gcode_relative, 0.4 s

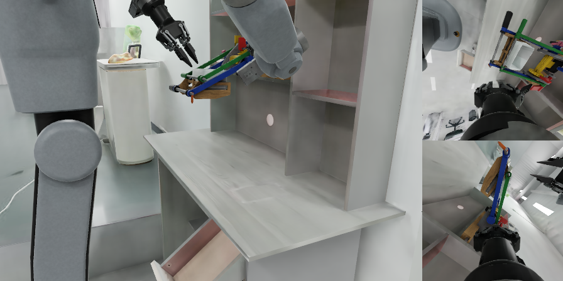R 533 -27 389, 34 94 0, -56 21 80, 0. L 337 -29 369, 47 -36 -81, 87 34 35, 22. Camera 25 -881 410, 38 88 -28, 92 -40 0

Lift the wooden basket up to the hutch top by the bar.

T1 G91 G1 X-0.6 Y0.4 Z0.2
T2 G91 G1 X-12.4 Y50.8 Z-22.4 A13.4 B2.2 C-6.9 S22.9
